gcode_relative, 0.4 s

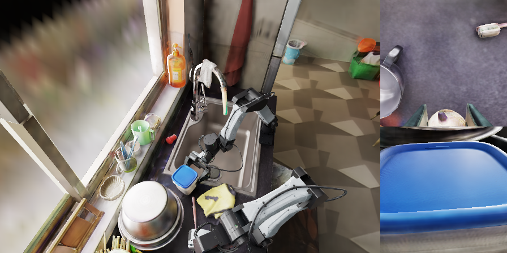R 330 131 61, 41 88 -24, 90 -43 -4, 90. L 164 415 128, 17 0 -98, 20 -98 3, 30. Camera 184 642 982, 19 -65 -74, -96 -28 0

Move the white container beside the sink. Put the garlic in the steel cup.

T1 G91 G1 X0.4 Y0.5 Z-19.3 A0.1 B-0.2 C-0.1 S48.9
T2 G91 G1 X-16.8 Y39.7 Z-7.9 A0.1 B2.1 C1.5 S0.0
